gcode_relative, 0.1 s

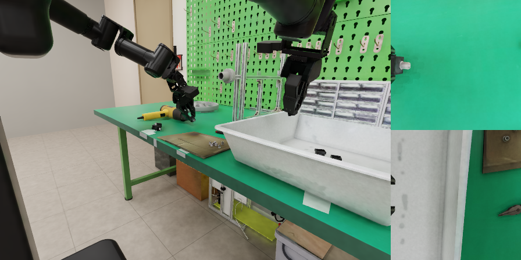R 583 -378 160, 23 21 -95, 97 2 23, 24. L 596 132 47, 47 1 -88, -88 6 -47, 24. Camera -11 -660 255, 60 75 -27, 78 -63 0

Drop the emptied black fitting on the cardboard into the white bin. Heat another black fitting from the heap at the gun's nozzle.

T1 G91 G1 X-0.3 Y1.6 Z0.3 A0.0 B0.0 C0.0 S0.0
T2 G91 G1 X0.0 Y0.0 Z0.0 A0.0 B0.0 C0.0 S0.0
